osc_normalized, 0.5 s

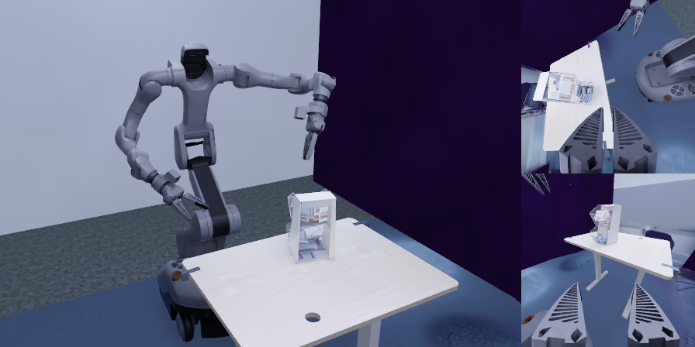R 369 -183 67, 70 54 -47, 61 -79 0, 119. L 476 281 288, 28 -38 -88, -92 13 -36, 21. Base. Camera 2088 -693 893, -85 40 -34, 42 91 0

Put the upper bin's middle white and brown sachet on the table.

[0.000, 0.000, 0.000, 0.000, 0.000, 0.000, -1.00, 0.000, 0.000, 0.000, 0.000, 0.000, 0.000, 0.66, 0.153, -0.040, -0.020]
